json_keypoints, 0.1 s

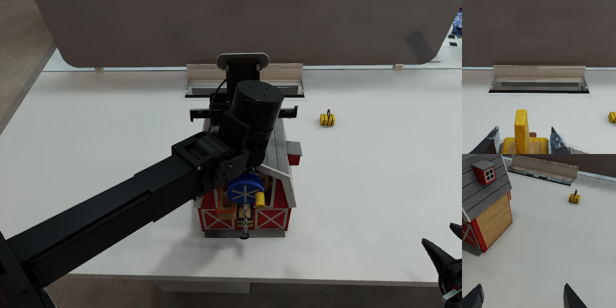R 239 -301 213, 84 44 -32, 46 -89 -1, 55. L 480 1 297, 97 0 -26, 0 -100 -1, 36. Camera -1 -1 701, 64 4 -77, 2 -100 -3
{"right": {"points": [137.8, -354.0, 251.0, 221.4, -268.0, 213.2, 255.8, -334.5, 212.2]}, "left": {"points": [364.2, 0.6, 327.5, 480.2, -27.0, 296.4, 480.1, 29.0, 297.0]}}

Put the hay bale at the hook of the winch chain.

{"right": {"points": [158.3, -361.7, 258.8, 243.5, -279.3, 217.3, 275.6, -345.6, 216.9]}, "left": {"points": [346.3, 4.4, 334.5, 462.2, -35.1, 302.9, 462.1, 45.0, 304.0]}}
